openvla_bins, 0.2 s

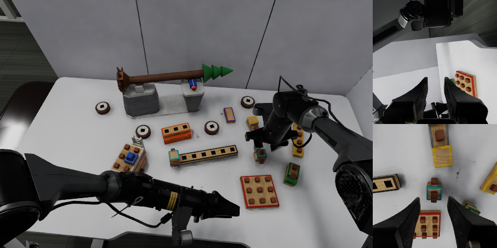R 241 72 718, 0 57 82, 100 -3 3, 46. L 100 200 529, 95 28 15, -26 44 86, 28. Camera 697, 0 -57 -82

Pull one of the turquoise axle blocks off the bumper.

128 130 133 128 128 128 114 128 128 128 128 128 128 72
